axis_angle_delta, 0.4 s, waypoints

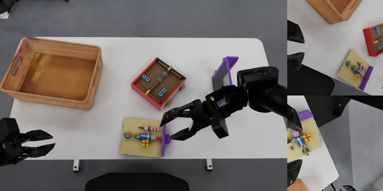R 315 -94 139, -32 76 -56, 51 64 58, 61. L 267 296 160, 29 -49 -82, -86 -52 0, 21. Camera 146 -6 872, 39 -1 -92, 2 -100 2

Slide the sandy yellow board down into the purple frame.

right position: -0.3 -2.9 -1.1; rotation: -0.04 0.60 -0.80 25.9; gripper: 6.2
left position: 0.0 0.0 0.0; gripper: 2.1
